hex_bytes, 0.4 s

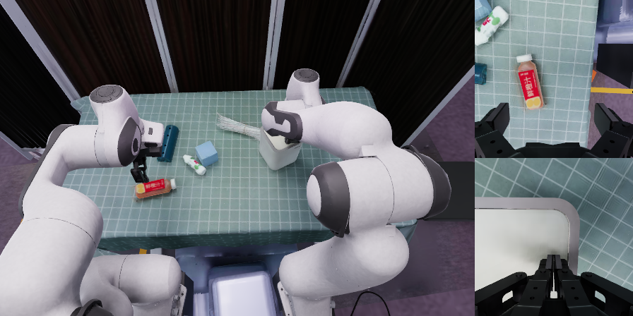R 190 917 604, 0 100 0, 46 0 -89, 2. L -284 802 425, 0 100 -2, 5 -2 -100, 85. Camera 1101, 0 87 50, 100 0 0

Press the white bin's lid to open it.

7FC83852B8007FE80182F800800800800800800006
